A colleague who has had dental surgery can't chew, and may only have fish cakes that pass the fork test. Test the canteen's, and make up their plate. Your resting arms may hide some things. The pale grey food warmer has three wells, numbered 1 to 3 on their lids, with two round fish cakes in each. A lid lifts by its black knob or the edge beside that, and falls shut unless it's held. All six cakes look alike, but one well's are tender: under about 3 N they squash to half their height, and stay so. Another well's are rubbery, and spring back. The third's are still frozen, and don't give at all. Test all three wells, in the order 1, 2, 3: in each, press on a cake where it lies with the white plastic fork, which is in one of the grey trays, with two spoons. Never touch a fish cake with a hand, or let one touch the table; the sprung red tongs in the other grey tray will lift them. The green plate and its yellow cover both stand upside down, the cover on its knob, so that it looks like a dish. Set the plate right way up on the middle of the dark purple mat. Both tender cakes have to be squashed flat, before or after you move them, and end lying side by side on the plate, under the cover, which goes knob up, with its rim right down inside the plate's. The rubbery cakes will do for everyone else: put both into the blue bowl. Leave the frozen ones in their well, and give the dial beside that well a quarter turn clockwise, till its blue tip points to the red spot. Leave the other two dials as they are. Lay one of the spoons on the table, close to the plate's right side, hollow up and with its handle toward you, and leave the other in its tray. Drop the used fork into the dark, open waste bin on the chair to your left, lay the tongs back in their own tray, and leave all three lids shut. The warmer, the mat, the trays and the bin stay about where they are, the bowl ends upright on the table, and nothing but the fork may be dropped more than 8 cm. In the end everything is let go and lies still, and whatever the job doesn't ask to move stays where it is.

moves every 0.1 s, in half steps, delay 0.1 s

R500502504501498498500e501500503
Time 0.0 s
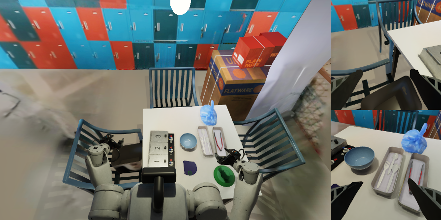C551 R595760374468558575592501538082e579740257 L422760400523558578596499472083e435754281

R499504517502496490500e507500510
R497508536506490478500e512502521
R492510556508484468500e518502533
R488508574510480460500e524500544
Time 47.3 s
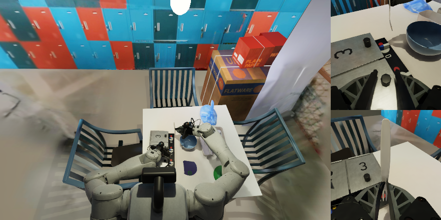C551 R523771422425553538545500589009e593716323 L505782396536565567589499454035e411735316

L500502575
L495512568
L500516566
L506522567
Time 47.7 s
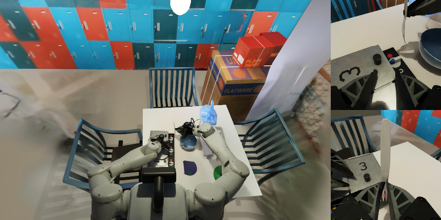C551 R523770422425553538545500589009e593716323 L505783412535565567589500454035e416733324

L509522548502498501495
L509518528502500501495
L508510510
L501504503
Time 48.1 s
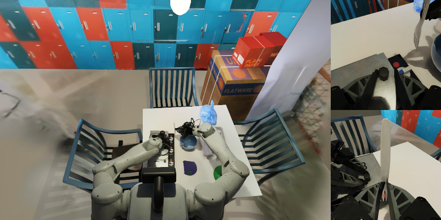C551 R523770422425553538545500589009e593716323 L507787419535564568589500454031e420733327

L502500501500500500469
L501502498500500500469
L501502498500500500483
L501502498500500500483
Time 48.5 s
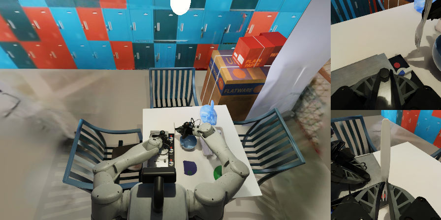C551 R523770422425553538545500589009e593716323 L507787419535564568589500454017e420733327

L501502498500500500483
L501494498499500493490
L500488500500500485490
L496474498499500473490
L494464499499500464490
L491462500498500462490
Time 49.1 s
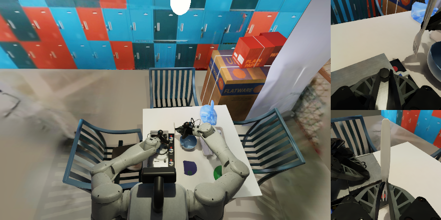C551 R523770422425553538545500589009e593716323 L506782419545558568588485454017e416733324

L489462499498500462490
L485462500498500462490
L482464501498500462490
L480466500498500462490
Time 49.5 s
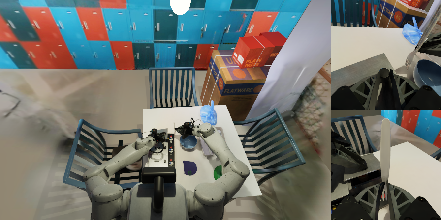C551 R523770422425553538545500589009e593716323 L503775419559545567580462455017e409733319

L478466501500500462490
L476468500500500462490
L473470501498500462490
L471472500498500462490
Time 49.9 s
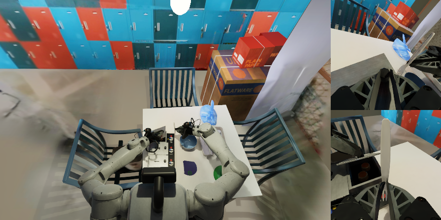C551 R523770422425553538545500589009e593716323 L499768419569528567567441455018e405733314

L469474501498500462490
L469478501499500464490
L466480502499498464490
L464482501498498462490
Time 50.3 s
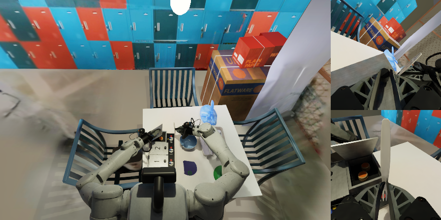C551 R523770422425553538545500589009e593716323 L493764419574511566551426456018e404734311

L466486502498500466490
L478492501499500478490
L482496501499500482490
L482496501499500482490
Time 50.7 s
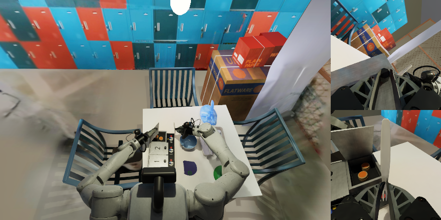C551 R523770422425553538545500589009e593716323 L487761419575495566533417456017e406736309

L484496501499500484490
L487498500500498487490
L488498501499498488490
L493500501499500493490
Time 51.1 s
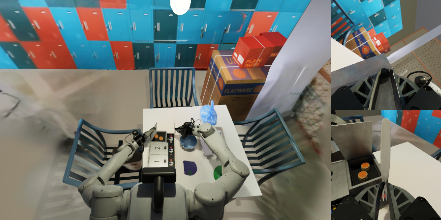C551 R523770422425553538545500589009e593716323 L485760419573488567525414456017e407738308

L493500501499500493490
L491500500500500491490
L488500501498500490490
L491500500499500493490
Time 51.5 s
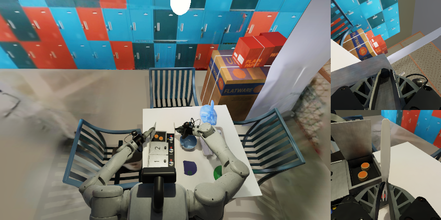C551 R523770422425553538545500589009e593716323 L483759420573484566520412456018e408738308

L496502500
hold
hold
hold
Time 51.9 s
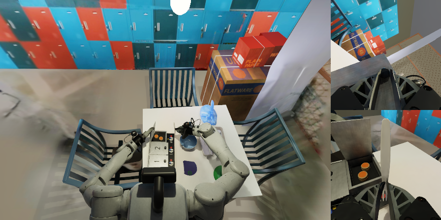C551 R523770422425553538545500589009e593716322 L482759420573483566519412456017e408738308

R488500497501500503492
R477500494502500505492
R452504484503498508492
R433504478504498511492
R444504478504498511492
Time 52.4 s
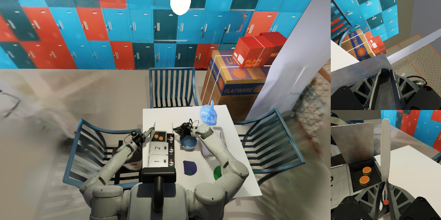C551 R515770421422548540545499589009e592718322 L482759420573482566519412456017e408738308

R446504479504500511492
R439502480504500511492
R429502473504498511492
R458502485502498505492
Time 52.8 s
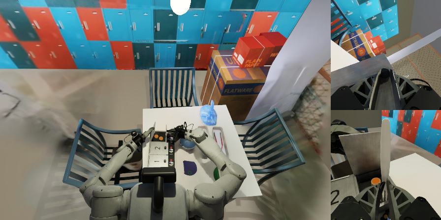C551 R503770417419541542545499589009e590722320 L482759420573482566519412456017e408738308

R470512488500498504492
R470520493502500505492
R469526490
R479522493499500502492
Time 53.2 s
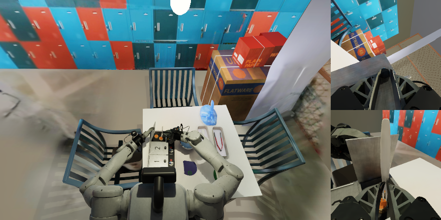C551 R497772416417538542545500589009e588725320 L482759420573482566519412456017e408738308

R488520497
R496524498
R498524499
R498520499
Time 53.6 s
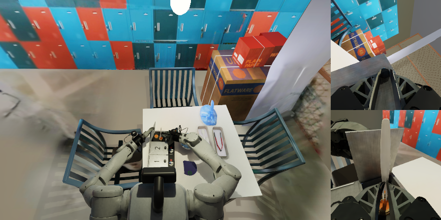C551 R496775416417537542545500589009e586727320 L482759420573482566519412456017e408738308

R497516497
R497516497
R497516497
R499518497
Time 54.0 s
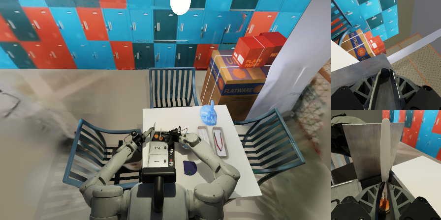C551 R496777416417537542545500589009e585727321 L482759420573482566519412456017e408738308

R499514497
R500514496
R502514496
R502514496
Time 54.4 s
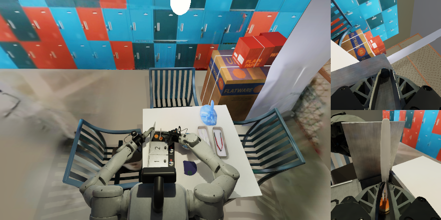C551 R495777416417536542545500589009e585727321 L482759420573482566519412456017e408738308

R502514496
R503512495
R503512495
R503512495
R503512495
R503512495
R502512496
R502512496
R503512495
R503512495
R503504495
R502496496
R502488496
R501482498
R499482502
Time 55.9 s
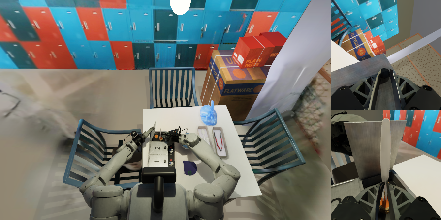C551 R496777415417538541545500589009e586727321 L482759420573482566519412456017e408738308

R498488504
R500490504
R500490504
R500492504
R498492504
R498492504
R498492504
R498492504
R500492504
R499492502
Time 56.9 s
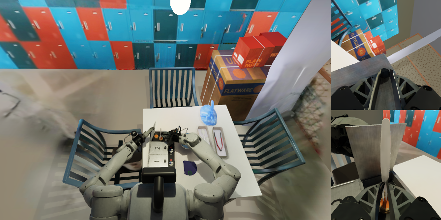C551 R496776415417538541545500589009e586727320 L482759420573482566519412456017e408738308

R499494502
hold
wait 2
R506488501
R511480501
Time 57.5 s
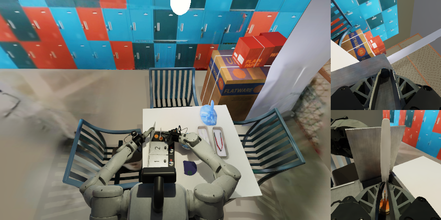C551 R496775415417538541545500589009e587726320 L482759420573482566519412456017e408738308

R534472503
R553466505499500497492
R543478507
R540482508 L504502500499500506490
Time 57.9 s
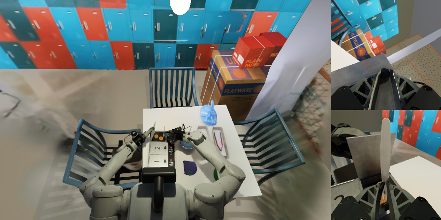C551 R504769416418539542546500589009e591723319 L482759420573482566518412456017e408738308

R554488507 L511504501499500511490
R568488516502502501492 L511504501499500513490
R568490516 L522508499500500524490
R569490512 L531510499502500534490
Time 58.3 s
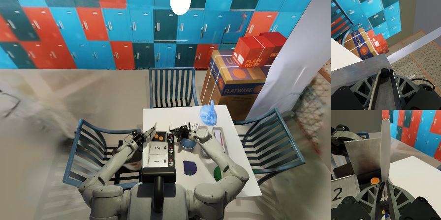C551 R515767417417538541544500590009e594720318 L486760419574490567528414457018e407737308

R551492513 L522508499502500525490
R531494510 L522510499502500525490
R520496505 L529514498501500536490
R518498504 L534520498503500541490
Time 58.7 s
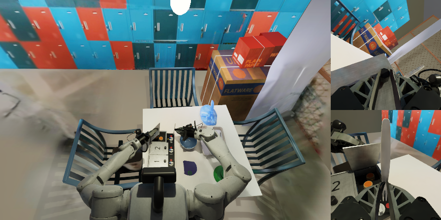C551 R522766419417538541545500589009e595719317 L491762419574503567543421456018e405736309

R510498502 L531520499503502541490
L529524498501502540490
L529524498501500540490
L528528497503500541490
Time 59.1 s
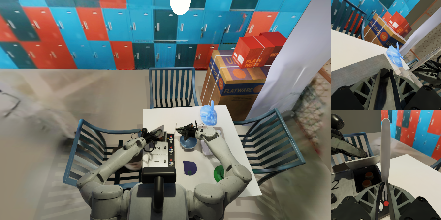C551 R524766419417538542545500589009e595719317 L498768419569527567566439456018e405733314

L527530499503502541490
L525532498501502540490
L523534498501502540490
L521536499503502541490
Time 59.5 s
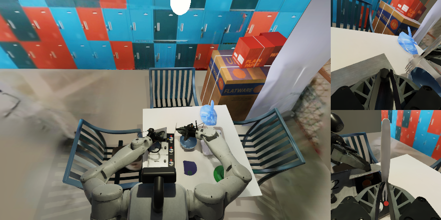C551 R524766419417538542545500589009e595718317 L503774419561543567579458455017e408733318

L518536499503502541490
L514538498501502540490
L512538499501500540490
L510530498501500531490
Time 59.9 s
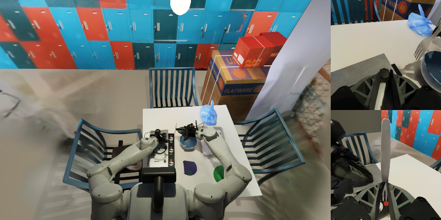C551 R524766419417538542545500589009e595718317 L506783419544559568588487455017e415733324

L507522499501502521490
L503512499500502509519
L503504499500502504519
L503498499499502502516
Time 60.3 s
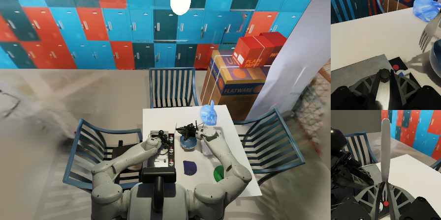C551 R524765419417538542545500589009e595718317 L506786419538563568589495455033e419733326

L504494500
L504494500
L504494500
L504494500
L503480499501502503500
L503464497502502505500
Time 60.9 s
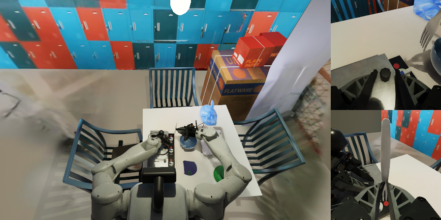C551 R524765419417538542545500589009e595718317 L506786418537564567589496454035e417732326

L490456478503508503500
L477460454504514502500
L467472452503512503500
L468486445501512503500
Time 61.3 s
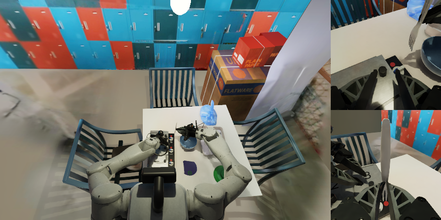C551 R524765419417538542545500589009e595718317 L503778411540564566586500448035e410729324

L467490438501516498500
L460496433501516498500
L470500455502510501500
L475498453502512501500
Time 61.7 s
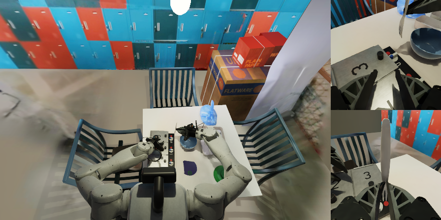C551 R524765419417538542545500589009e595718317 L497776401546563562580500441035e399725317

L472492441501516498500
L460494433501516498500
L471498453500510500500
R490500498 L474500452500510500500
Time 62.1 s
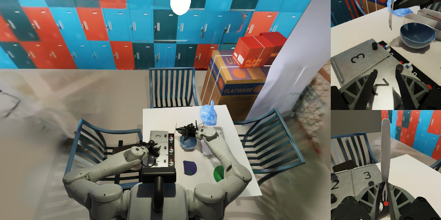C551 R524765419417538542545500589009e595718317 L493775391553561559575499434035e391720311

R482500496502498501492 L472494441503514499500
R477502494 L461496431502516501500
R481506493 L472498452500512500500
R464506488498496499492 L473498454500510500500
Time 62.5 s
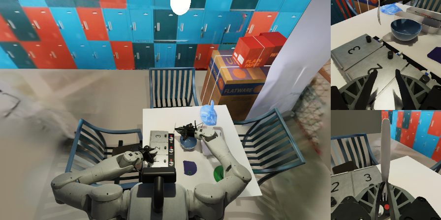C551 R521765419417537542545499589009e595719318 L486774379559560554568499426035e383711303

R446506484 L470494442501514498500
R430502481498494499492 L462496430500516500500
R452504484 L471498453499510502500
R450502484 L474498452500512500500
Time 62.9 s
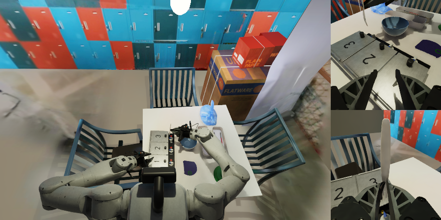C551 R511765417416538539542500591009e593721318 L481772369564560549561499421035e377702296

R440502483501496498492 L472492441501516498500
R421504475500492500492 L460498430499516502500
R448504485 L474498452500510500500
R448502485498496499492 L475498453500510500500
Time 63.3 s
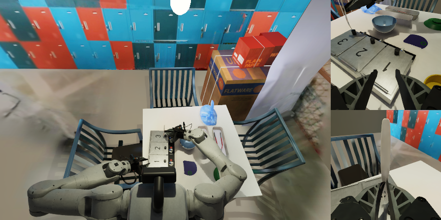C551 R500765414415538537540499592009e590723320 L475771359569558543553500415035e374692289

R438504482499496497492 L474494442501514498500
R419500476500492500492 L464496435500516500500
R450500484 L476500458499510502500
R451500486498496499492 L486500474
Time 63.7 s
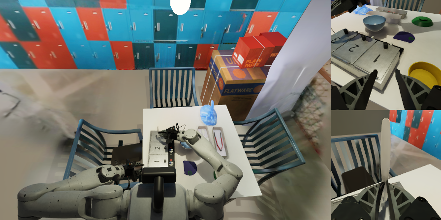C551 R488765411414539535537500593009e587725322 L470770349573558537545500411035e373684284

R441502486499496497492 L493496477500506500500
R419498476500494500492 L488498473500506500500
R450500484e476518504 L492500483
R450502484500496500492 L498500490
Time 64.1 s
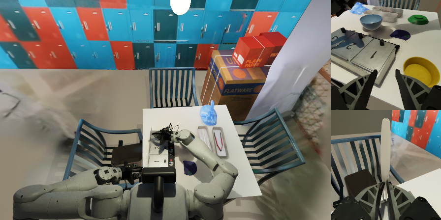C551 R479765409414540533536500593009e583727324 L469769346574558536543500410035e373681283

R439502485499496497492 L503498495
R422502477499494497492 L502498496
R453498487 L502498496
R451500486500496500492 L502498496
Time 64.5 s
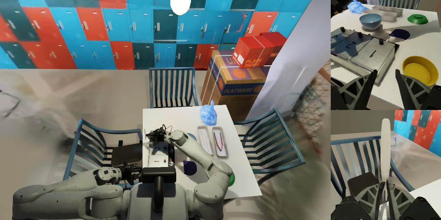C551 R467765406414541531534500594009e577729326 L468769345574558536543500410035e373680282

R441502486500496500492 L502498496
R422502477498494499492 L502498496
R455504488
R453500487501496498492
